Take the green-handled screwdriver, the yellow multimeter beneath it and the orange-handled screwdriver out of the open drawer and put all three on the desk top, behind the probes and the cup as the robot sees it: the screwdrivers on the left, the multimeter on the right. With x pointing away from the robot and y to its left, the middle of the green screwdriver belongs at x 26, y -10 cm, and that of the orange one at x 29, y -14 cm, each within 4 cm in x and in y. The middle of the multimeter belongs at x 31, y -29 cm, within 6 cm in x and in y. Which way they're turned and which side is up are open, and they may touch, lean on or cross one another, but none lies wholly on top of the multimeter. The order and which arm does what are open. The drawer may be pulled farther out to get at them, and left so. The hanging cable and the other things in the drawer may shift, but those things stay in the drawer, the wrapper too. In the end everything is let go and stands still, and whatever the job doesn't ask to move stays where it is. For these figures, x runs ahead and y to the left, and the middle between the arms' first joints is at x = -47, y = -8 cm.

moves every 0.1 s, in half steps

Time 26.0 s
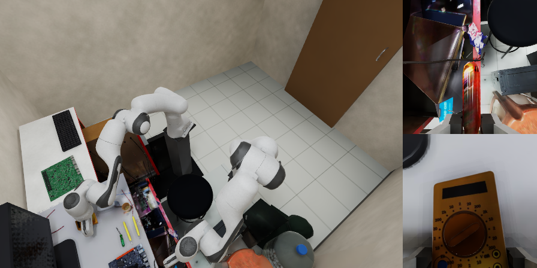C555 R351798316487599495463500593062e411713421 L480797274484599501585513552016e557677336

R500502500500502500517 L483496513
R500502500500502500517 L462490526
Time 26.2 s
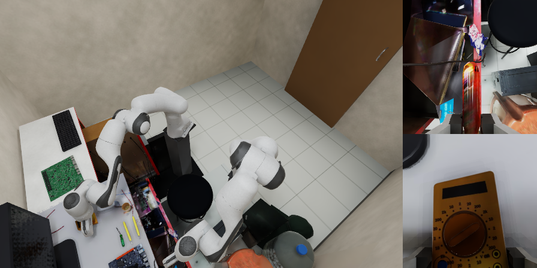C555 R351798316487599495464500593069e411713421 L478797276484599501584513552016e556677337

R500502500500500500516 L434482546498500503490
L420478556
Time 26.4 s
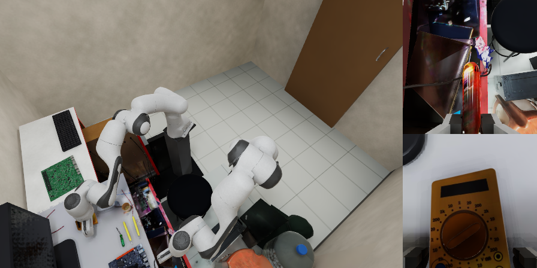C555 R351799316487599495464500593078e411713421 L470795281483599501584514552016e553677338

R503468502 L415476560497500505490
R507448504 L416476558
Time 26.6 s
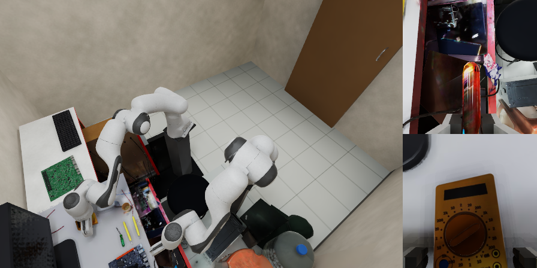C555 R351796316487599495464500593078e411711421 L461793287481598500584516551016e550676340

R512420515 L415478553495498504490
R516410524 L413480549495498504490
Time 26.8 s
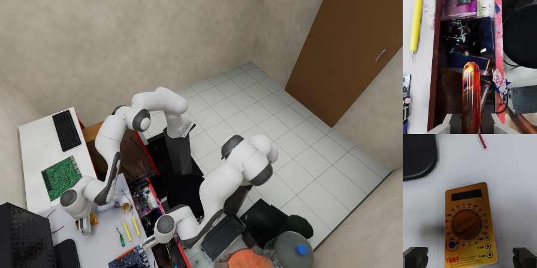C555 R352787317487599495464500593078e413705423 L451790293480598499584518552016e546677342

R522432559 L404486544
R527456585 L401492537498500503490
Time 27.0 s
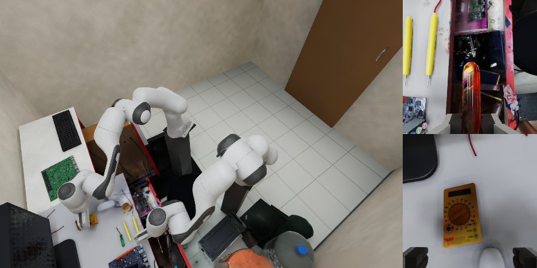C555 R355779323487599496464499593078e414696428 L441788298478598498583520552016e542678343

R530482606 L400496524498500503490
R532482610 L397498521497500505490
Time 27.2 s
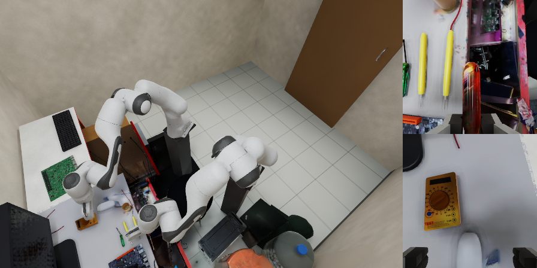C555 R357777334487599496464499593078e416685436 L431788301476597497583522551016e536682342

R536480612 L394502514
R536478612 L390504509496498502490
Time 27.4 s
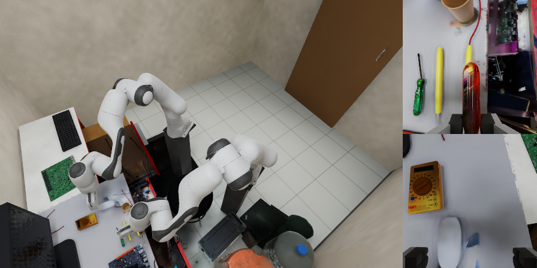C555 R360775346487599496464499593078e420677443 L420788303475597496583523551016e530687342

R531480612 L389504508496498502490
R532480610 L390504506495500504490
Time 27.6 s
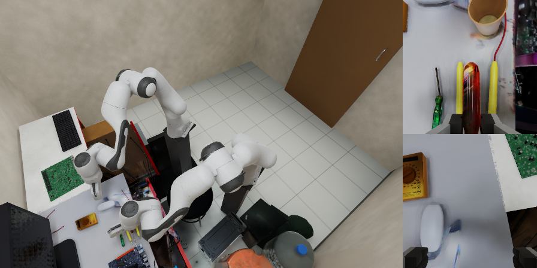C555 R363773357487599496464499593078e425670450 L408789304473596495582525551016e523694342

R528484591 L391504507
R524486571 L390504506496500502490
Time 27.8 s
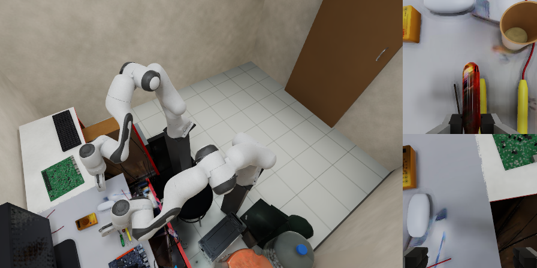C555 R366771366487599496464499593078e429666456 L397789305472596494582527551016e517701344

R512494534 L398504509496500502490
R505500510 L408504508495500504490
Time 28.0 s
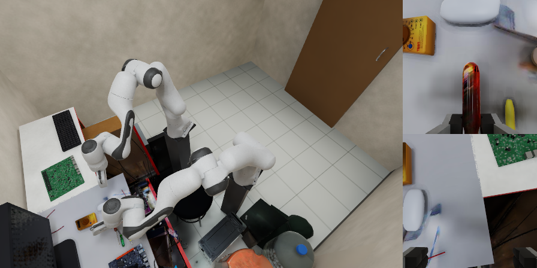C555 R366770369487599495464500593078e431664458 L387790306471595493581528551016e510710346

R502502497 L441524501
L464542497
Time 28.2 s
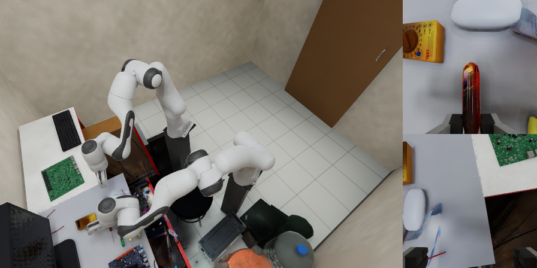C555 R367771369487599495464500593078e431664458 L382793306470595492581529551016e506718348

L486548496
L491538499
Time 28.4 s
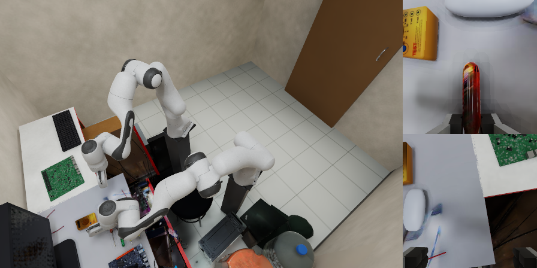C555 R367771369487599495464500593078e431664458 L381798306471595493581529551016e505723348

L494516501
L496508502
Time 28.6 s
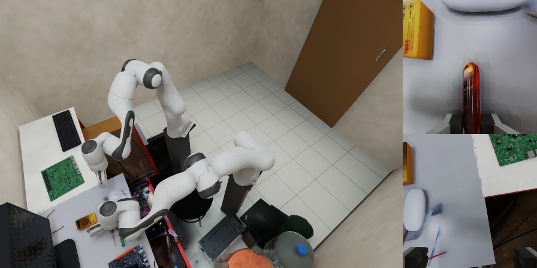C555 R367771369487599495464500593078e431664458 L381800306471595492581529551016e505725348

hold
hold
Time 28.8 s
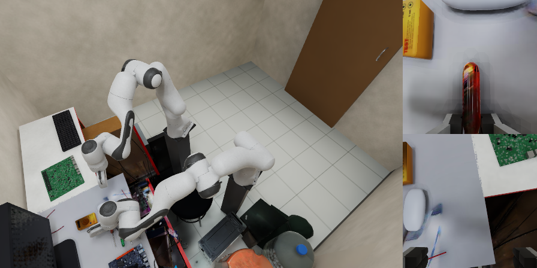C555 R367771369487599495464500593078e431664458 L381800306470595492581529551016e505725348

L498498503
L498498503
hold
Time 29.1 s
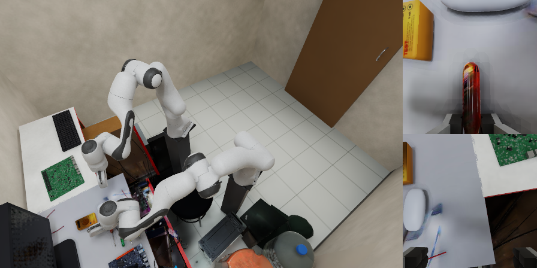C555 R367771369487599495464500593078e431664458 L380800306470595492581529550016e504725348

hold
hold
L499500502500500500514
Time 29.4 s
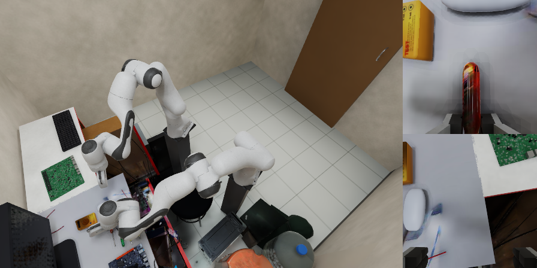C555 R367771369487599495464500593078e431664458 L380800306470595492581530550016e504725348

L499500502500500500511
L500500500500500500511
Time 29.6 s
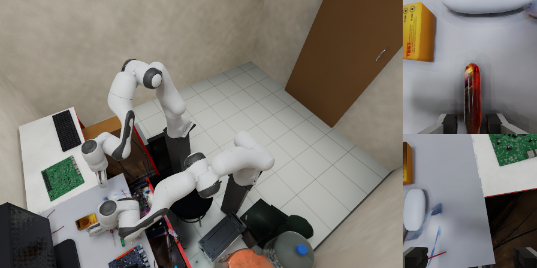C555 R367771369487599495464500593078e431664458 L380800306470595492581530550026e504725348

hold
hold
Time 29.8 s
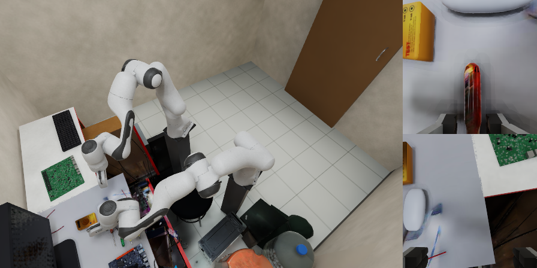C555 R367771369487599495464500593078e431664458 L380800306470595492581530550026e504725348

hold
L507478504501498498500
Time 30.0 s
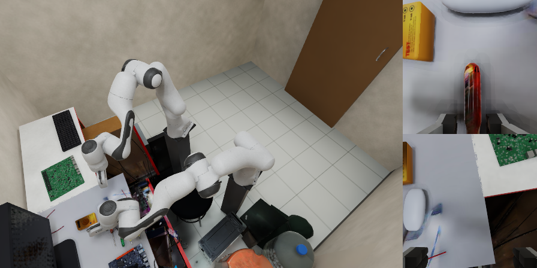C555 R367771369487599495464500593078e431664458 L380800306470595492581529550026e505724348

L514454509502496497500
L536428506503494495500
